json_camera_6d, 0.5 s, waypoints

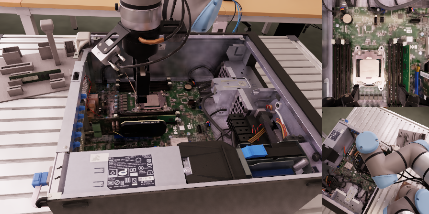R -50 -43 581, -6 69 72, 13 72 -68, 68. Camera 474, 7 -69 -72
{"arm": {"position": [-0.050, -0.043, 0.581], "rotation": [0.990, -0.046, 0.133, 0.125, 0.720, -0.683], "gripper": 0.068}}

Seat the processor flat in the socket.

{"arm": {"position": [-0.079, -0.042, 0.575], "rotation": [0.990, -0.045, 0.133, 0.125, 0.719, -0.684], "gripper": 0.068}}
